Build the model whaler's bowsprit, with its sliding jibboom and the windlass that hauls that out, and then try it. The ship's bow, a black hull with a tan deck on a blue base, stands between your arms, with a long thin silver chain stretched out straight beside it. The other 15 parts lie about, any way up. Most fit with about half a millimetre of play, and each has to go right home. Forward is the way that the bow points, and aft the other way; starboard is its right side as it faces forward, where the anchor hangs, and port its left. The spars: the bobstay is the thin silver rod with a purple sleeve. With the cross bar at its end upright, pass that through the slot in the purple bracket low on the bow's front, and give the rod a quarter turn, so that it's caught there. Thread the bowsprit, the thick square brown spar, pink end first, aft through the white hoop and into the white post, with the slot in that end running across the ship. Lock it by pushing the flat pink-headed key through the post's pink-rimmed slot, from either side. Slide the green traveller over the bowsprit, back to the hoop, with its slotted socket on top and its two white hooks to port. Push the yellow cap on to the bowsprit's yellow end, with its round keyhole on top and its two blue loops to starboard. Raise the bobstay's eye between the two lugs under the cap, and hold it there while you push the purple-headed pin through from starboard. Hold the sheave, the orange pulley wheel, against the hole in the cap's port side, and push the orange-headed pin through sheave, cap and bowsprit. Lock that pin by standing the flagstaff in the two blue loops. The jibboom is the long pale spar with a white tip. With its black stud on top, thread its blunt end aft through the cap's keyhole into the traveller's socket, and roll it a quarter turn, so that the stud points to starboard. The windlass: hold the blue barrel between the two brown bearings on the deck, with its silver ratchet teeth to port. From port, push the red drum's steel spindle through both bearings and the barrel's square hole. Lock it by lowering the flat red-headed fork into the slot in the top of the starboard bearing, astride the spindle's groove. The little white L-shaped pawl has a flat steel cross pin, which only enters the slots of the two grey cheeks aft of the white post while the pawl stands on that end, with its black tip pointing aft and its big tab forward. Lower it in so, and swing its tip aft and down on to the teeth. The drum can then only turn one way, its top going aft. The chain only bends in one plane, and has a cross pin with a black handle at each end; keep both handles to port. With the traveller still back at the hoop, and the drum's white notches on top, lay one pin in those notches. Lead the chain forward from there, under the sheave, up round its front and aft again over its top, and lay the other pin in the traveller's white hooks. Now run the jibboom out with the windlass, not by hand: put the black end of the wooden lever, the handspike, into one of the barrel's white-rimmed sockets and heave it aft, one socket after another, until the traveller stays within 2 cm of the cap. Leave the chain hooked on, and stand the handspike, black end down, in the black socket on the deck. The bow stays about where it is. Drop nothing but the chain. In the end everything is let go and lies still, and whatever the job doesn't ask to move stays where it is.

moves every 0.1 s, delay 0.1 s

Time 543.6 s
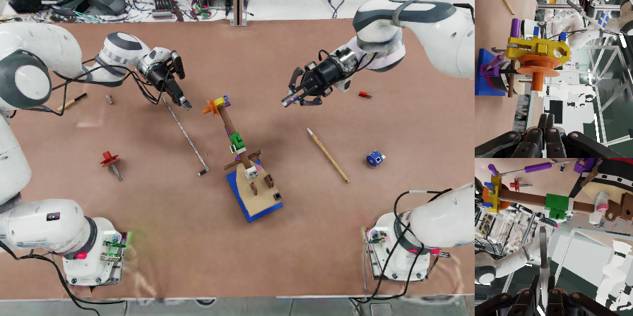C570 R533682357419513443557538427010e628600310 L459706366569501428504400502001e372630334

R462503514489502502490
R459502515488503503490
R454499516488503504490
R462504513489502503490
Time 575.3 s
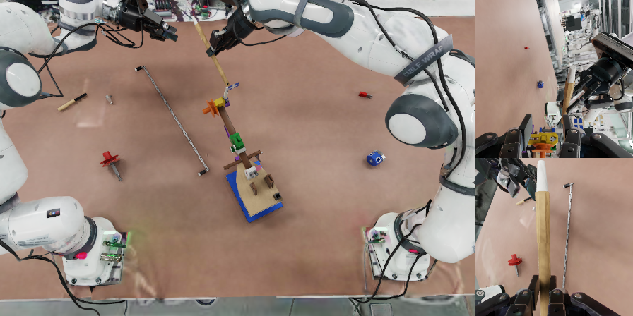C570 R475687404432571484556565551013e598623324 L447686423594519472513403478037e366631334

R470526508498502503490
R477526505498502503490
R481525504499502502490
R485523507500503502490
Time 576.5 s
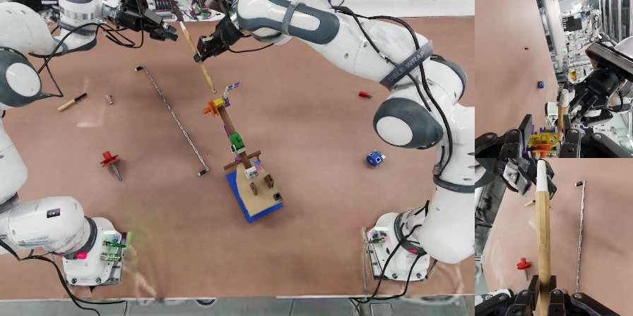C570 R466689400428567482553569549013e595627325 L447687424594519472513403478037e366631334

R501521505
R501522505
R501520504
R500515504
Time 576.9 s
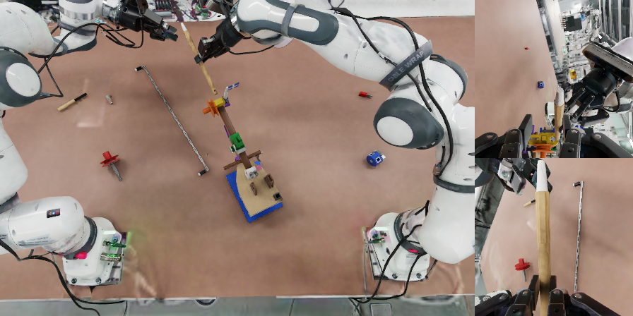C570 R467692401428568483554569549013e595627325 L447687424594519472513403478037e366631334

R498508504
R497503504
R497500503
R497499503
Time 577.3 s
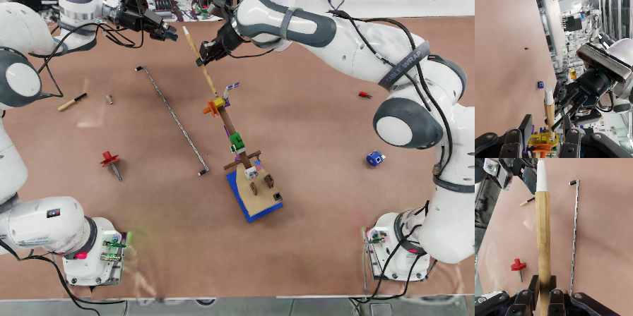C570 R467695401429568483554568549013e594628325 L447687424594519472513403478037e366631334

R497499503
R497499503
R497499502
R497499502
R498500501
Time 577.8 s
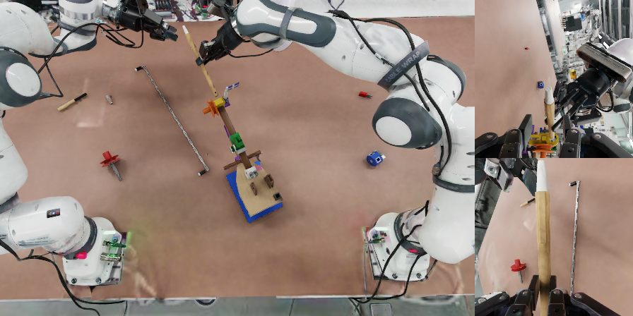C570 R467695401428568484554569549013e594628326 L447687424594519472513403478037e366631334

hold
hold
hold
hold
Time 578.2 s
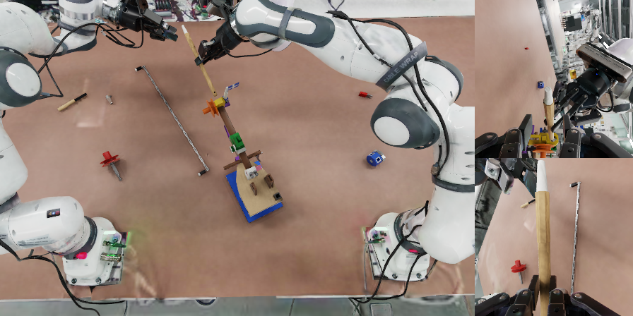C570 R466695402428568484554569549013e594629326 L447687424594519472513403478037e366631334

hold
L512502497
L520505495
L524505493
L524504493501500499500
L521501494
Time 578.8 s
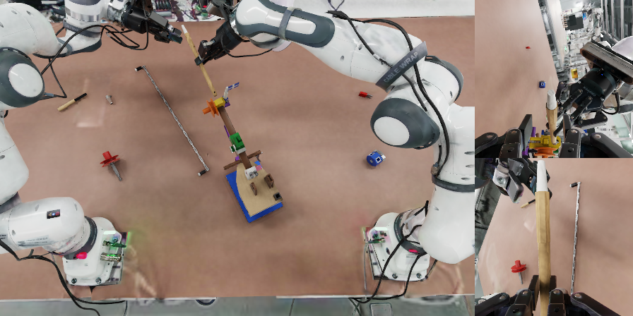C570 R466695402428568484554569549013e594629326 L452689422594520472514404478037e368631334

L516498495
L512497496
L510496497
L509495497
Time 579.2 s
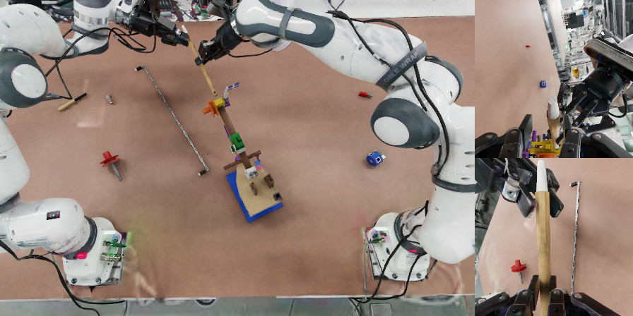C570 R466695402428568484554569549013e594629326 L457691421593521471514404476037e370631334

L509494497
L510494497
L509494498
L508493498
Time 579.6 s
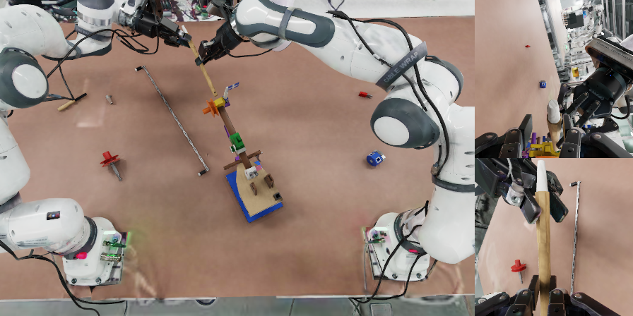C570 R466695402428568483554569549013e594629326 L459691420594520471514404476037e370631334

L505493498
L503493499
L502493499
L502492500
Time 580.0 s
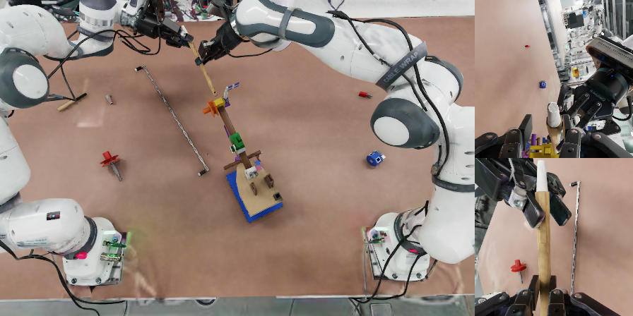C570 R466695402428568483554569549013e594629326 L461692420593520471514404476037e371630334

L502492500
L501493499
L500495499
L499498499
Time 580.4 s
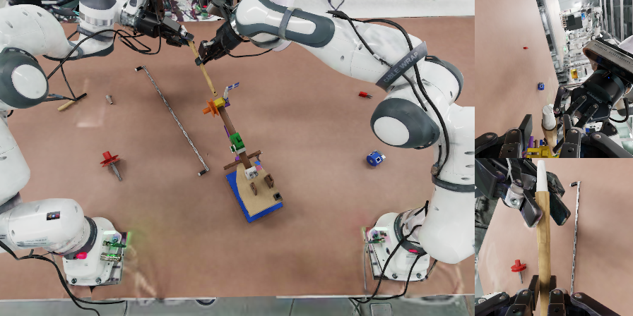C570 R466695402428568483554569549013e594629326 L461690420594519472513404477037e371630334

hold
hold
hold
hold
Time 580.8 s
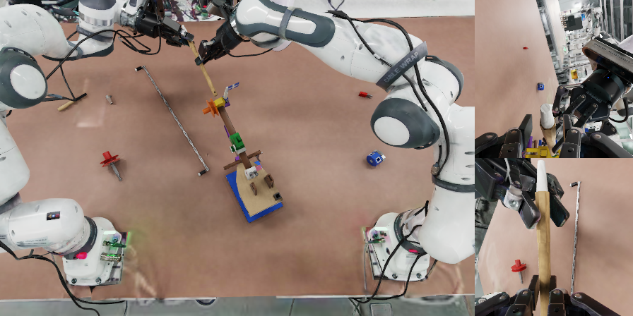C570 R466695402428568483554569549013e594629326 L461690420594519472513404477037e371629333

hold
hold
hold
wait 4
L500500500500500500464
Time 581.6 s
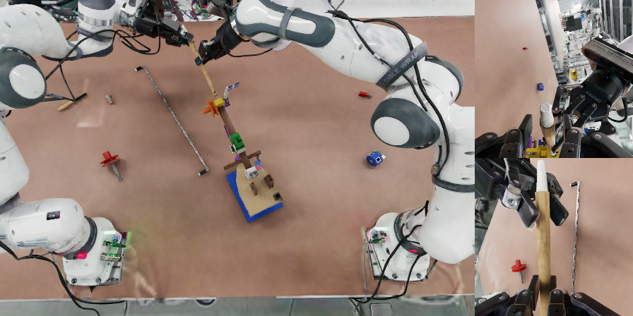C570 R466695402428568483554569549013e594629326 L461689420594519472513404477037e371629333

L500500500500500500464
L500500500500500500465
L500500500500500500481
L500501500500500500486
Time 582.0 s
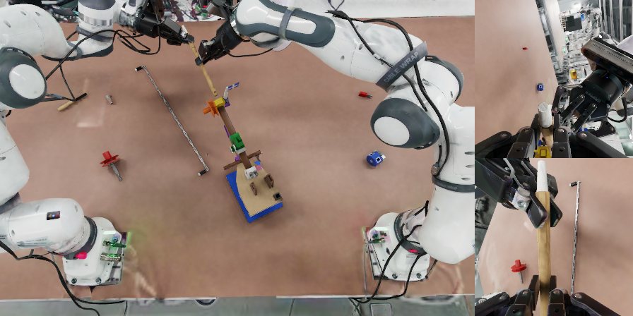C570 R466695402428568483554569549013e594629326 L461689420594519473513404477015e371629333

L500501500500500500486
L500501500500500500486
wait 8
R500499500500500500521
R500499500500500500521
R500499500500500500521
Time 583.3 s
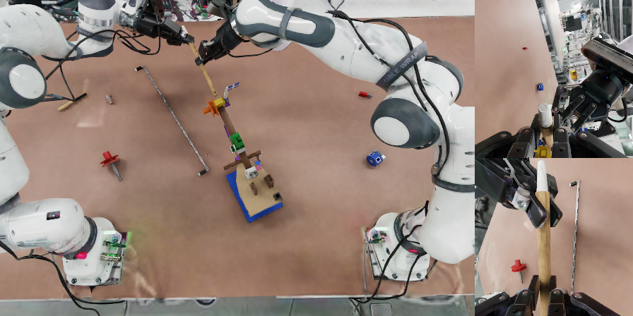C570 R466695401428568483554569549018e594629326 L461690420594519472513403477015e371629333

R500500500500500500511
hold
R501502500
R500502500
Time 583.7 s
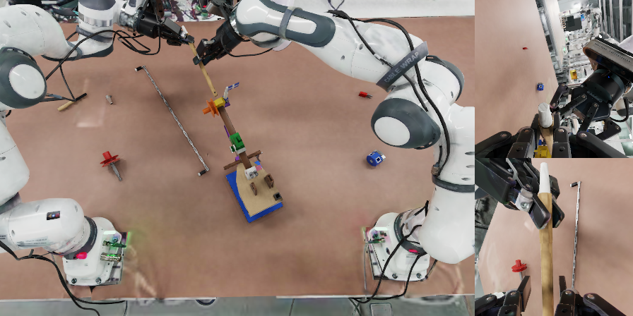C570 R466694401428568484554569549034e594628326 L461690420594519472512404477015e371629333

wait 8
R512489503
R523478505
R540463502498496502500
R554452496495491504500
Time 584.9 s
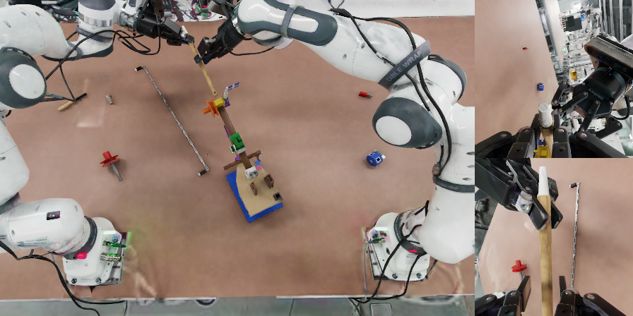C570 R469692402428568483554569549034e596627326 L461690420594519473513404477015e371629333

R555453486494489505500
R549459478493488506500
R539467471493489507500
R523479473495491506500
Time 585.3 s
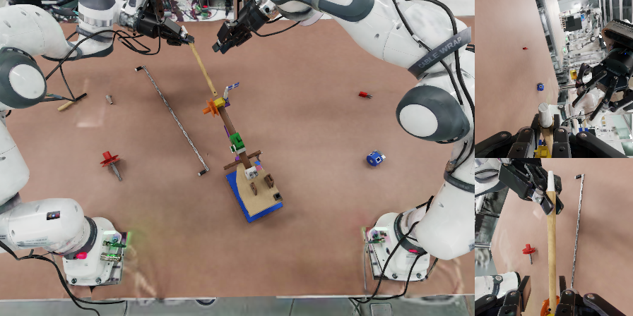C570 R485679401430565472548573549034e605619325 L461690420594519473513404477015e371629333

R522485472496492506500
R525486471495491507500
R531484469494490508500
R527485476496492507500
